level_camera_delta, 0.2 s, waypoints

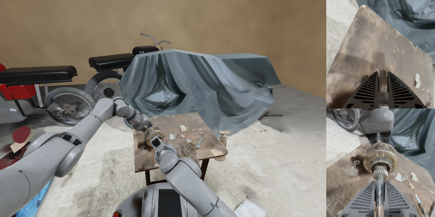R -8 565 535, -13 56 82, 79 -44 43, 24. L -89 578 710, 35 81 48, 74 -55 39, 24. Base. Camera 628, 0 50 86, 100 0 0

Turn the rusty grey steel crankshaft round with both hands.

R509500504498489498490 L492501495494492497490 B500500500
